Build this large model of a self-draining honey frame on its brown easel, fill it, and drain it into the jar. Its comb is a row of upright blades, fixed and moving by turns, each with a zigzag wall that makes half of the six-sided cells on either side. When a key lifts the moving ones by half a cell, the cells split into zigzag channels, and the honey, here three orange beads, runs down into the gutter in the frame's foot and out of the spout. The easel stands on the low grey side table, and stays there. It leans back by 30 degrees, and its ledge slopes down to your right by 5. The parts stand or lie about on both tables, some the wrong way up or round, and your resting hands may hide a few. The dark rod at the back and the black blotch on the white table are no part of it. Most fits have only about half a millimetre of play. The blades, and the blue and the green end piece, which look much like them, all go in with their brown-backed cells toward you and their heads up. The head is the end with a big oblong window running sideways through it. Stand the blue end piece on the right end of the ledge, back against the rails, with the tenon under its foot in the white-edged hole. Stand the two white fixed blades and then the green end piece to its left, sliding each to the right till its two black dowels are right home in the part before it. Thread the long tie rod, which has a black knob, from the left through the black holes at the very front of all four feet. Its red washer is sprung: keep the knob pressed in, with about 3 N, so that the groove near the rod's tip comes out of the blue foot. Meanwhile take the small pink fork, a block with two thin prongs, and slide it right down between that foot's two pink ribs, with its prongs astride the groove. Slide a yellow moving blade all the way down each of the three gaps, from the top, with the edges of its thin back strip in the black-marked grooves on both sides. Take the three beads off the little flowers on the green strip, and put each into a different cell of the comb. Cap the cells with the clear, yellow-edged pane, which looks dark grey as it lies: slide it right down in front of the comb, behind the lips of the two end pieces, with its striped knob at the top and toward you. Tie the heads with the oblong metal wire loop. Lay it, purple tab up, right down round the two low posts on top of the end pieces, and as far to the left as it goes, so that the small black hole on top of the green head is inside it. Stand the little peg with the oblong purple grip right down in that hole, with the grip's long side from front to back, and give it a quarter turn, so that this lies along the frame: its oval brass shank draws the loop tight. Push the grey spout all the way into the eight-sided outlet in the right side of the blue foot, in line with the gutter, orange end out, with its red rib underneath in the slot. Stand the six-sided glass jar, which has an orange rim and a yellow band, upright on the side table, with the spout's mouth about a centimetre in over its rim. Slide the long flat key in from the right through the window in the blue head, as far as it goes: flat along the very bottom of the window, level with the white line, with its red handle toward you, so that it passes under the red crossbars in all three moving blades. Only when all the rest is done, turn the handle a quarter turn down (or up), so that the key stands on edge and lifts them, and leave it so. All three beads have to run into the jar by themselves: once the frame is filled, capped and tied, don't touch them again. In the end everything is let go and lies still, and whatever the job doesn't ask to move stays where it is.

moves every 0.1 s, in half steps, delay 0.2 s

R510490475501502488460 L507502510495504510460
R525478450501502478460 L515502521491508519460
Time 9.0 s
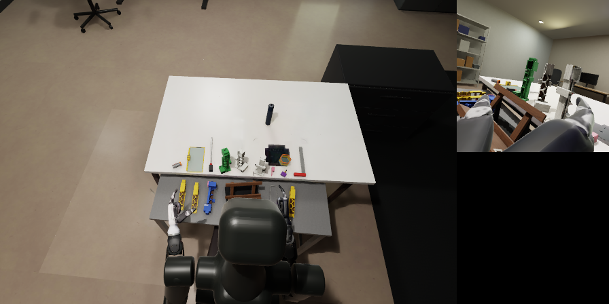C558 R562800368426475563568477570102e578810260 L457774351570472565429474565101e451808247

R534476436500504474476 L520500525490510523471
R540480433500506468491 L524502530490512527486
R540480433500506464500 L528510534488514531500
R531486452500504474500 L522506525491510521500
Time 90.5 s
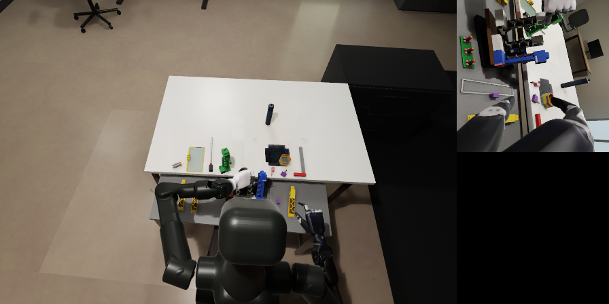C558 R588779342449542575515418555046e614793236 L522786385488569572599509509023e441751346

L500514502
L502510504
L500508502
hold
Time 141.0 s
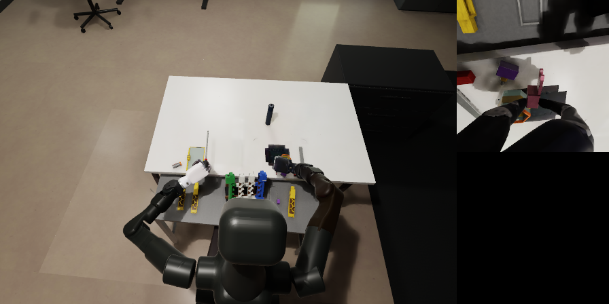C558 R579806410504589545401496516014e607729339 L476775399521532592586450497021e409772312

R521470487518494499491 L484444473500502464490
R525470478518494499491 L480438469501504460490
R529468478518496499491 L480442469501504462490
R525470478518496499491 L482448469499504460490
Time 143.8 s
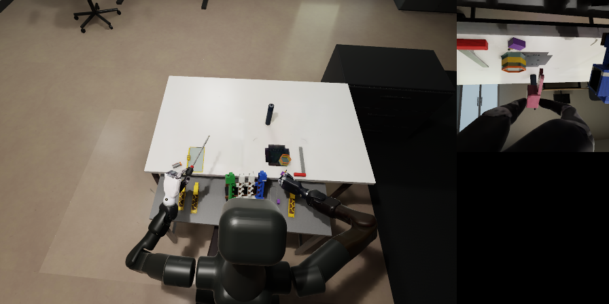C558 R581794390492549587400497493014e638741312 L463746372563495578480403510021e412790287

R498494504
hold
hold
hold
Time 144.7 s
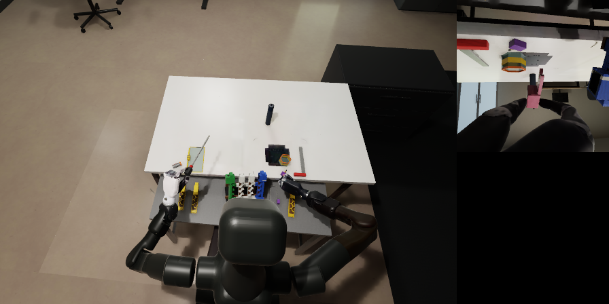C558 R580792390491542590400499490014e638744310 L461746372565492575470406516021e413791286

R468532470512496501491 L490516477482514469490
R466532468510494503491 L490518477484514471490
R462534472512494503491 L491522479482516471490
R458538475512494503491 L491524481480516469490
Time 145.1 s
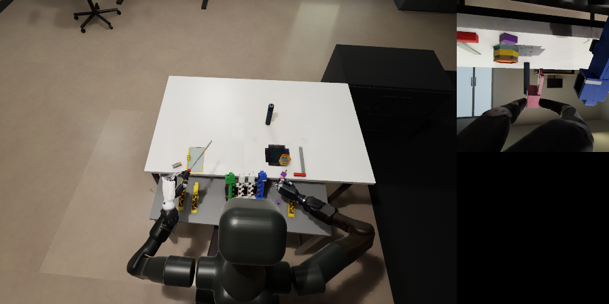C558 R575794386488530595401502486014e638754306 L459748368570485570452418530021e414793280

R454542473510494503491 L489524479478516473490
R452540473512494503491 L491526479478516473490
R454542475508496503491 L491530481478516475490e499502460
R456550473502496504491 L493534480478516475490
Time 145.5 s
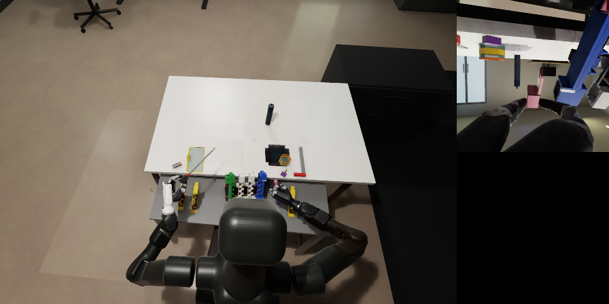C558 R567798382483518597402505482014e634766302 L456753365574479564440436548021e414794274

R462542476502498504491 L489536481476516476490
R469532482502498504491e470554474 L491538481474518478490
R475524486e474546474 L489542483475518480490
R479526485 L489546485473518480490
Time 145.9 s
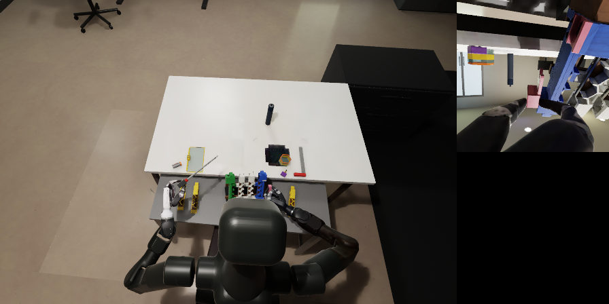C558 R561804379482513597402505481014e630776298 L454760362577476559437457565021e413793267

R483520487498498502491 L489550487471518482490e492488464
R487512493 L489552485471518484490e496490464
R494506496e482530477 L485552487471518484490
R494502498e480534473 L485556487471518484490
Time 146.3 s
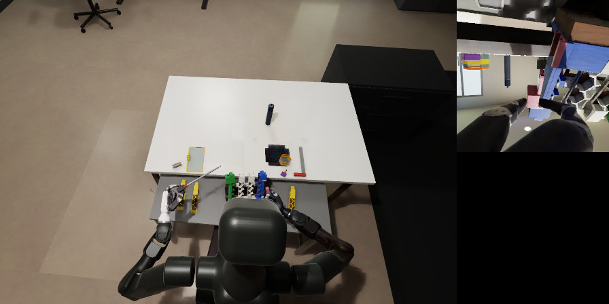C558 R559808377481514597402505481014e627782295 L452768359581474552442480579021e410789261

R493510492 L487556489471518486490e488484477
R489512489 L489560489469520488490e493488478
R494504496 L485564491469518488490
R496502498e485520485 L483566491467518490490
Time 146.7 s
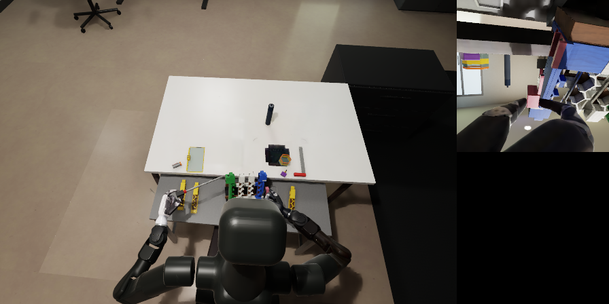C558 R559808377481514597402504481014e625785292 L450779357585474546454505589021e407786257

Re483522483 L485570493467520492490
R496506494 L488574495470522494490e485484511
R496506496 L490578499472520496490e493496517
R502496504 L492572503476514496490
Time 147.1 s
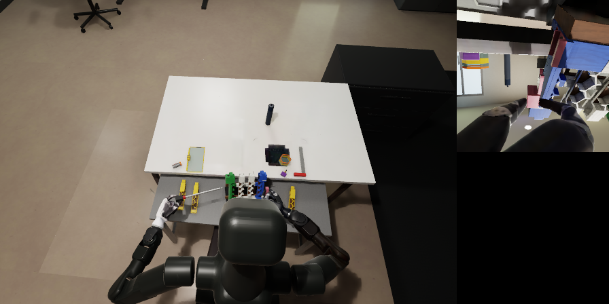C558 R558808376480514597402504480014e623787290 L447793355589477539468528590021e405783257

R502494504 L494560504482512495490
Re487516487 L496538504488508497490
Re487518485 L504530506492506499490
R498504496 L510528503494506498490
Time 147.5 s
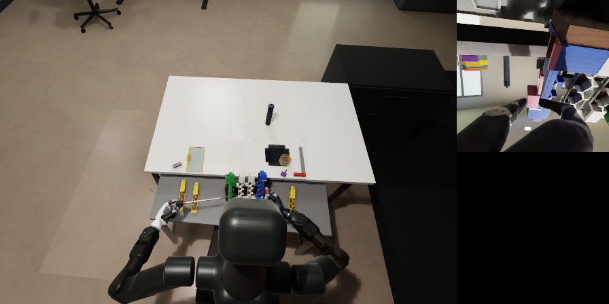C558 R559807377481513597402505480014e623788290 L445805356591480535476542588021e404783260

R498504496 L512528503492506499490
L512524501494506500490
R502496502 L510518501496506500490
L508516501
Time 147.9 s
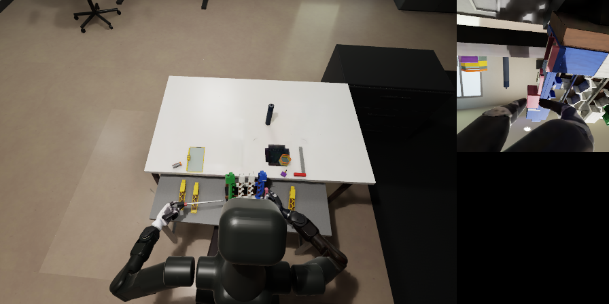C558 R558808377481514597402504480014e621790288 L447810356593480533479546586021e405784262

L508516501496504498490
Re491510493 L510516501496504498490
Re489510491 L510516501496504500490
L508510501
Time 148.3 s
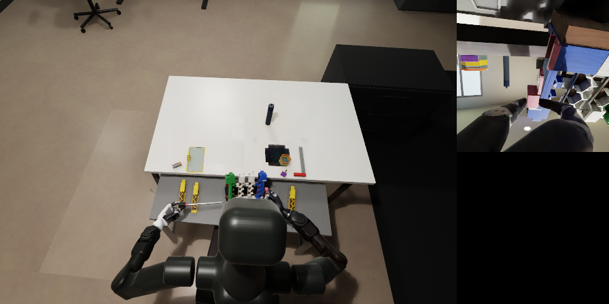C558 R559807377481513597402505480014e621790288 L448813356593480531481549585021e406785264

L506504500
L504502500
L504502498
L504502498
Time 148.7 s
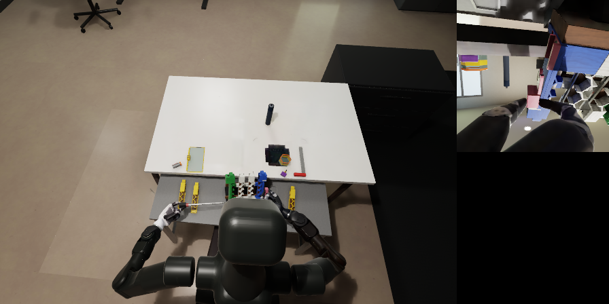C558 R558808377481514597402504480014e620791287 L448814357593481531482549585021e406785265

L504502498
L504502498
hold
hold
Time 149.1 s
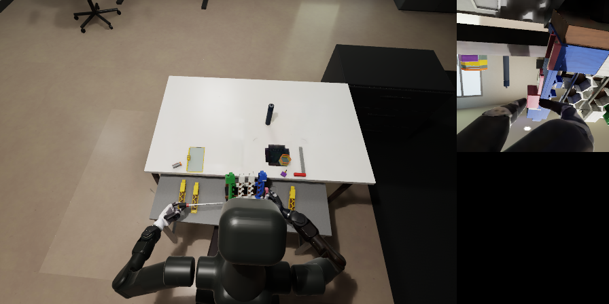C558 R558808377481514597402504480014e620791287 L448814356593481531482549585021e406786265

hold
L506504500
L510506497
L512506497
L510506499500498498490
L512508499
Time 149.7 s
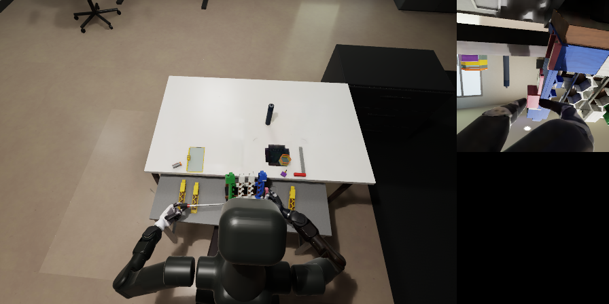C558 R558808377481514597402504480014e620791287 L450815356594481530483550585021e407786265

L510508499
L510502501
L510500503
L512498503
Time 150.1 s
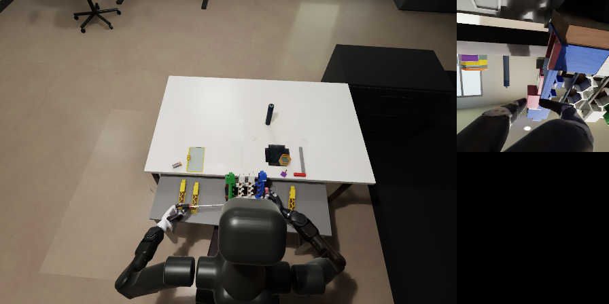C558 R558808377481514597402504480014e620791287 L452816356593480530483550585021e408788264

L512500503
L512500505
L510500503
L512500503
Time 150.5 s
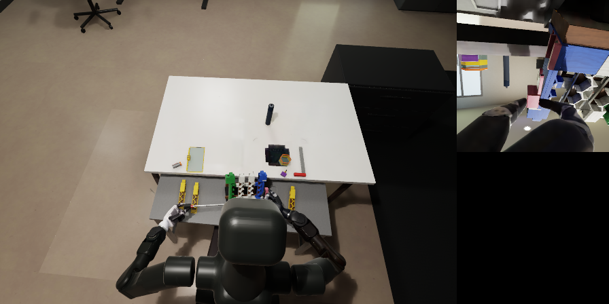C558 R558808377481514597402504480014e620791287 L455816356593480531483550585021e409789265

L512500501
L514502501
L514502501
L508502501
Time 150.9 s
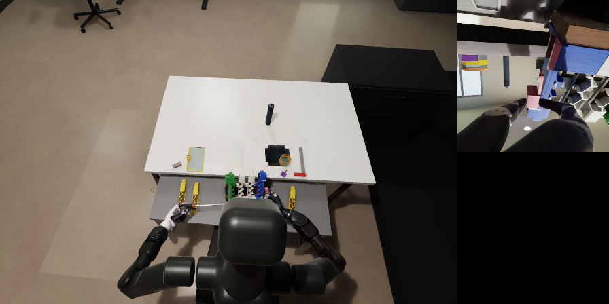C558 R558808377481514597402504480014e620791287 L457816357593480531483550585021e410789265

hold
hold
hold
L506502500
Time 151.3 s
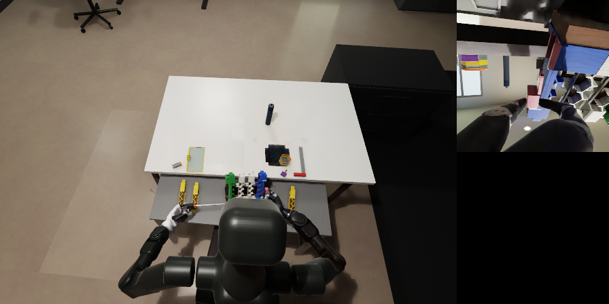C558 R558808377481514597402504480014e620791287 L458816357593480531483550585021e410790265

L512502501
L514500501
L514500501
L514502501
L514502501
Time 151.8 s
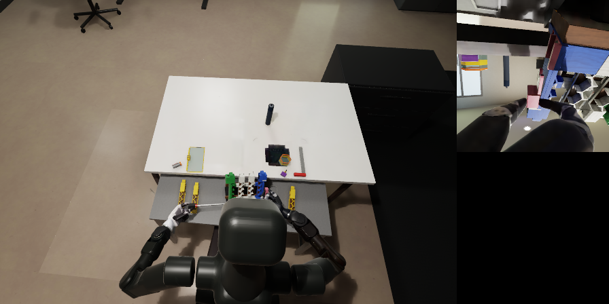C558 R558808377481514597402504480014e620791287 L460817357593480531482550585021e411791265

L516502501
L516502501
L514500501502500498490
L514500501502498496490
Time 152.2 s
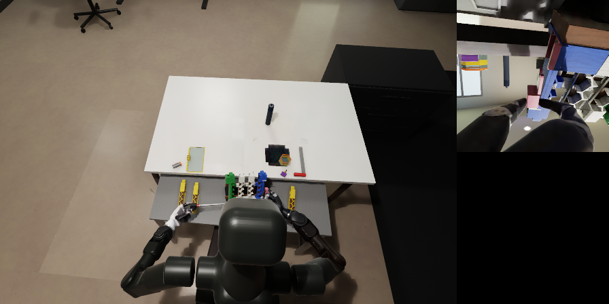C558 R558808377481514597402504480014e620791287 L463817357593480531482549585021e412792266

L516502501
L514500501
L512498501
L514498503
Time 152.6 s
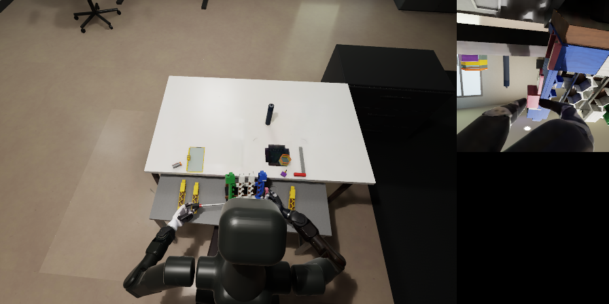C558 R558808377481514597402504480014e620791287 L465818357593479532482550585021e414794266

L512498503
L514498503
L514498503
L514498503
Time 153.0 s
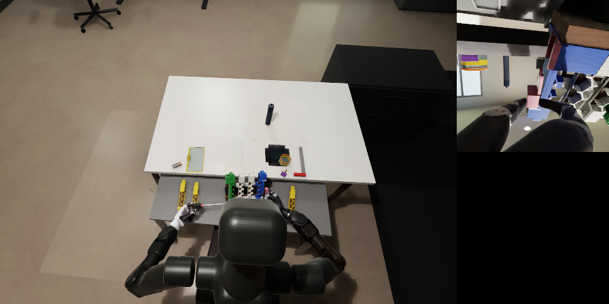C558 R558808377481514597402504480014e620791287 L468818358593479531482549585021e415795266

L514498503
L514498503
L512498503
L512498501500502500490
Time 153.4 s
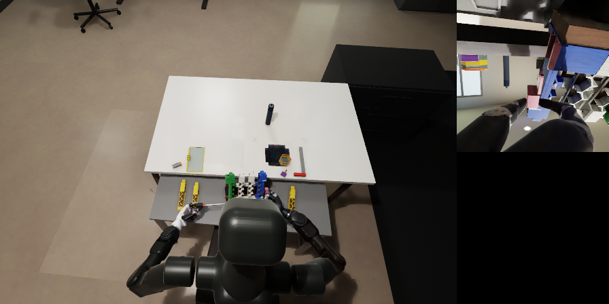C558 R558808377481514597402504480014e620791287 L470818358592479531482549585021e417796266

L514498503
L514498501
L516500501
L516500501
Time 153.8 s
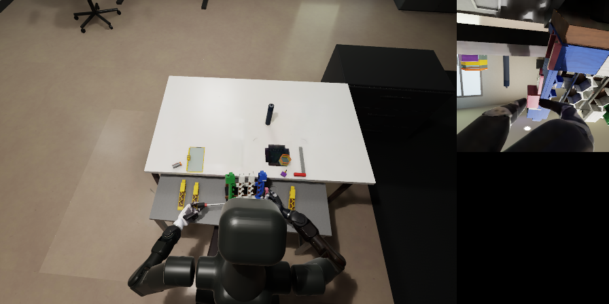C558 R558808377481514597402504480014e620791287 L472818358593479531483549585021e418796267

L516500501
L516500501
L516500501
L516500501
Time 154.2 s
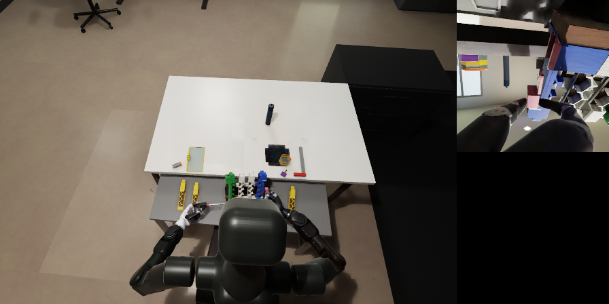C558 R558808377481514597402504480014e620791287 L475818359593479531483549585021e419797268

L516500501
L516500501
L514500501
L514500501
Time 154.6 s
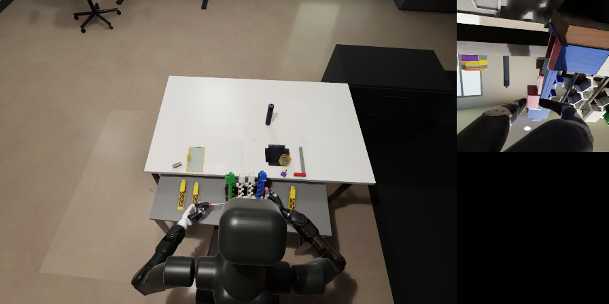C558 R558808377481514597402504480014e620791287 L478818359593479531483549585021e420798268

L516500501
L516500501
L516500501
L516500501
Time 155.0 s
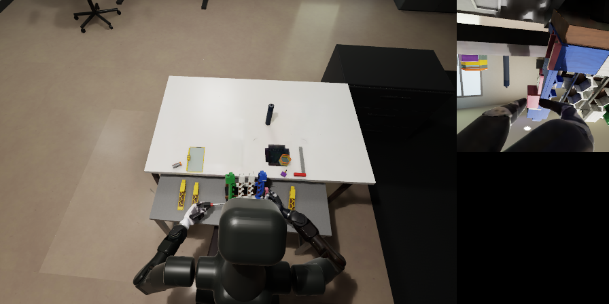C558 R558808377481514597402504480014e620791287 L480819359593479531483549585021e422799269

L514500501
L508500499
L504500500
hold
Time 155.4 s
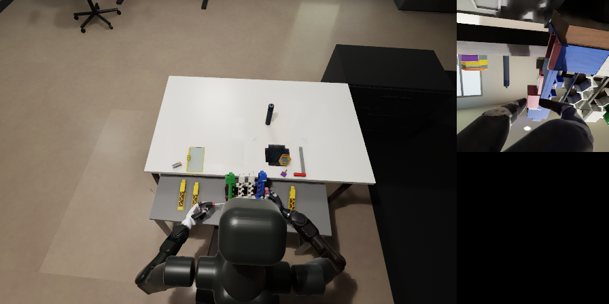C558 R558808377481514597402504480014e620791287 L482819360593479531483549585021e423800269

hold
L508500499
L514500499
L516498499
L518500499
L518500501502500496490
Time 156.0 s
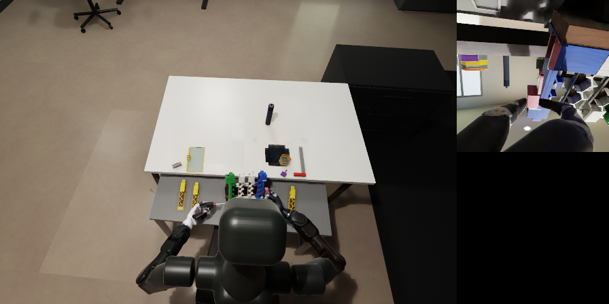C558 R558808377481514597402504480014e620791287 L484819360593479531483549585021e424801269

L516500501
L516500501
L520498499500504498490
L520498499500508500490
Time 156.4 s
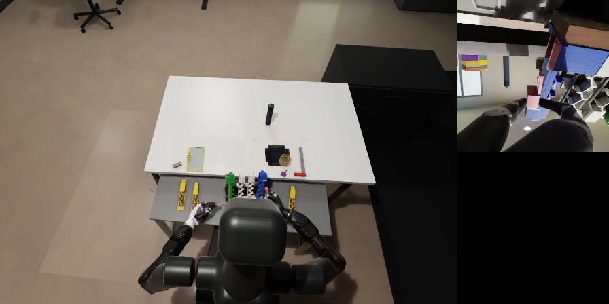C558 R558808377481514597402504480014e620791287 L486819360592478531483549585021e425802270

L524498498500508500490e491494521
L522498497500504500490e497498514
L522500497
L524502496498502496490
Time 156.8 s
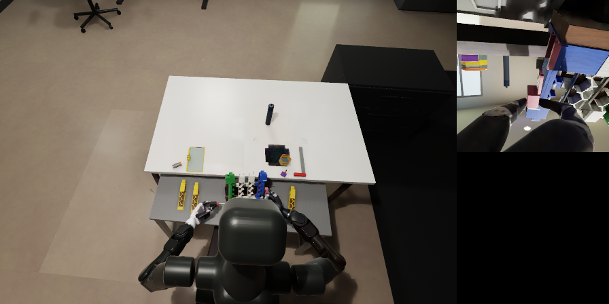C558 R558808377481514597402504480014e620791287 L488819361593479530483548586021e426802272

L526504496
L526504492
L500500500500500500490
L500500500
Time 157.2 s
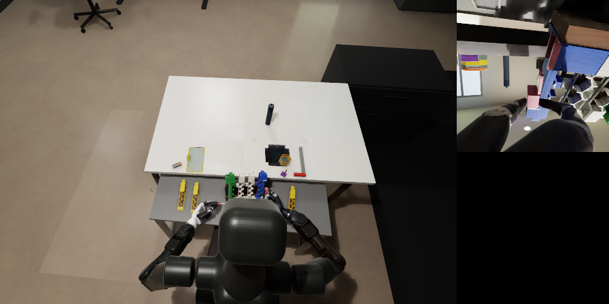C558 R558808377481514597402504480014e620791287 L489819361593478530483549586021e426802272

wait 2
L506502500
L512502499
L516502501
L522504499500502498490
L524502496500506498490
L526500492498510496490
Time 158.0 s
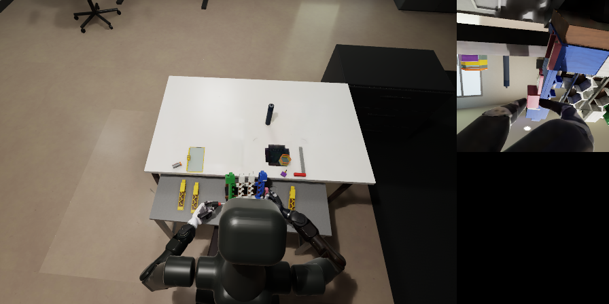C558 R558808377481514597402504480014e620791287 L490819361593478530483548586021e427802272

L500500500500500500490
hold
hold
hold
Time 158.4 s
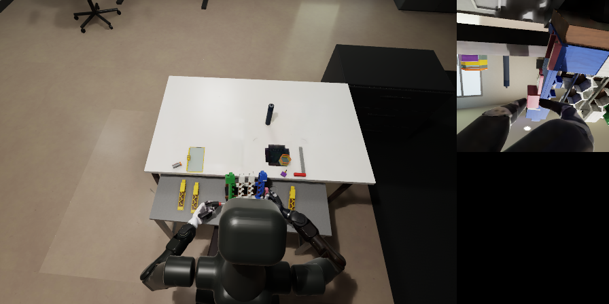C558 R558808377481514597402504480014e620791287 L490819361593478530483548586021e427802273

L508502499
L514504501498502498490
L516504501498508498490
L524500498500512496490
L500500500500500500490
L500500500500500500490
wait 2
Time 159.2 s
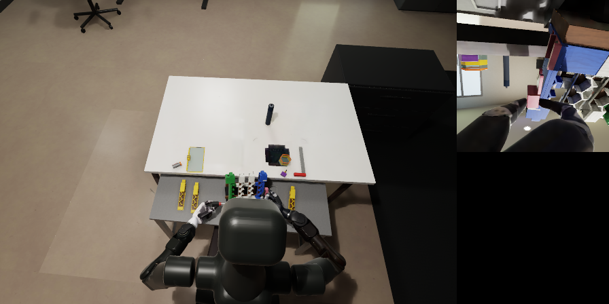C558 R558808377481514597402504480014e620791287 L490819361593478529485548587021e427802273

hold
L508502501
L514502501
L518502501
L526502496498506500490
L500500500500500500490
L500500500
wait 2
L508502499
L514504501
L516506501
L522504499498506498490
L500500500500500500490
hold
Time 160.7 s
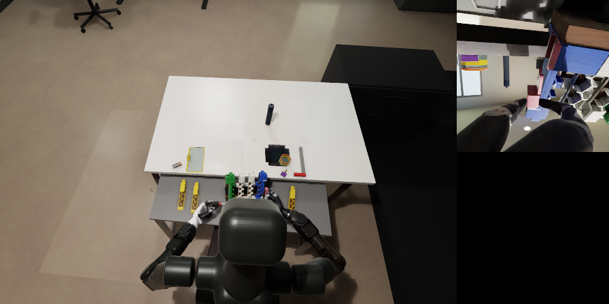C558 R558808377481514597402504480014e620791287 L491819361593478529484547587021e427803273

hold
hold
L508502501
L514504501
L516504503498504500490
L522504499500510496490
L500500500500500500490
L500500500500500500490
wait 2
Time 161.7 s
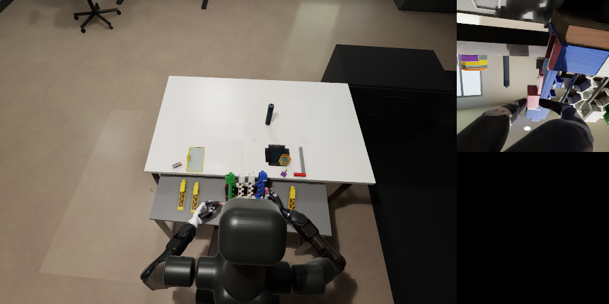C558 R558808377481514597402504480014e620791287 L491819361593478528485547587021e427803273

hold
L498500498494500498490
L494500496486498499490
L496500496476498498490
L498498498470498498490
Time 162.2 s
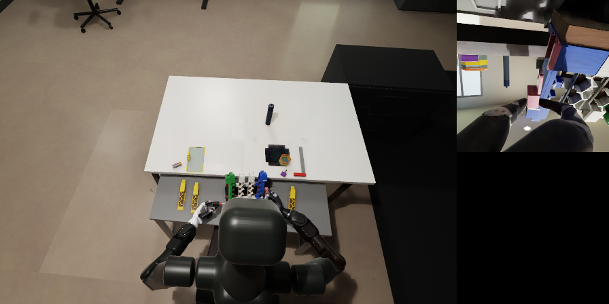C558 R558808377481514597402504480014e620791287 L491819361593478529485550585021e427802273

L504498500496500500490
L508502497524504502490e497498508
L510504497532504502490e505502510
L512502501532504504490
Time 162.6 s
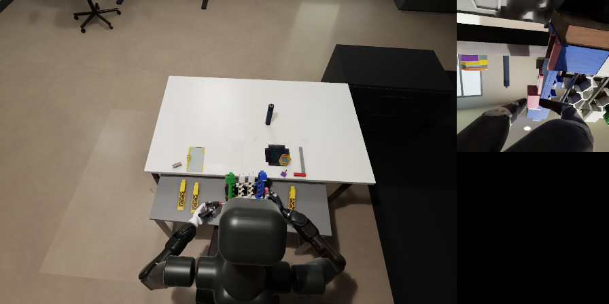C558 R558808377481514597402504480014e620791287 L491819361593479531484553583021e426802273

L510502499510502499490
L508504497488500497490
L512504499488500499490
L518504501
